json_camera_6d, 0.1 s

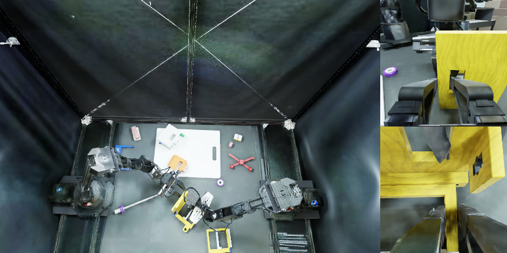R 2 379 1186, -54 -3 84, 59 -73 35, 9. L -26 332 1150, 79 62 -1, -58 74 -36, 18. Camera 1254, 3 -42 -91
{"right": {"position": [0.002, 0.379, 1.186], "rotation": [-0.598, -0.688, -0.412, 0.591, -0.725, 0.352], "gripper": 0.009}, "left": {"position": [-0.026, 0.332, 1.150], "rotation": [0.214, -0.283, -0.935, -0.577, 0.735, -0.355], "gripper": 0.018}}

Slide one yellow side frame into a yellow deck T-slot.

{"right": {"position": [0.008, 0.372, 1.189], "rotation": [-0.598, -0.688, -0.412, 0.590, -0.725, 0.356], "gripper": 0.000}, "left": {"position": [-0.028, 0.334, 1.150], "rotation": [0.216, -0.283, -0.934, -0.587, 0.727, -0.356], "gripper": 0.000}}
